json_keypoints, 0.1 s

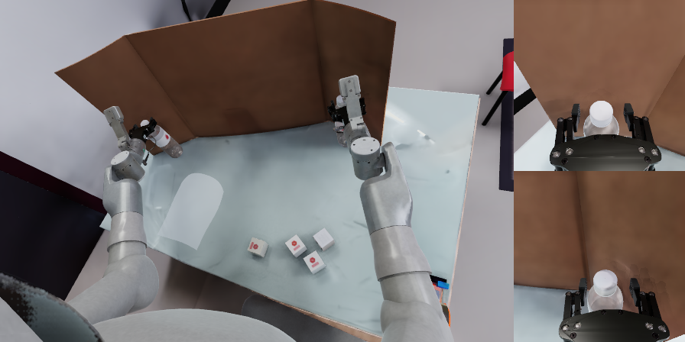R 706 -148 224, 92 22 -33, 24 -97 0, 58. L 666 540 225, 86 39 -34, 42 -91 0, 59. Camera 140 -198 919, 42 34 -84, 16 -94 -30
{"right": {"points": [596.5, -174.2, 264.2, 697.2, -109.6, 224.1, 715.6, -185.5, 224.2]}, "left": {"points": [563.8, 492.7, 265.5, 682.9, 503.8, 224.8, 650.0, 575.5, 224.6]}}

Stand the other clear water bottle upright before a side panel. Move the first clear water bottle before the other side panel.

{"right": {"points": [552.9, -185.3, 282.0, 652.0, -115.3, 240.9, 673.1, -202.2, 241.2]}, "left": {"points": [522.8, 474.1, 281.7, 644.1, 480.6, 241.1, 606.9, 561.6, 240.9]}}
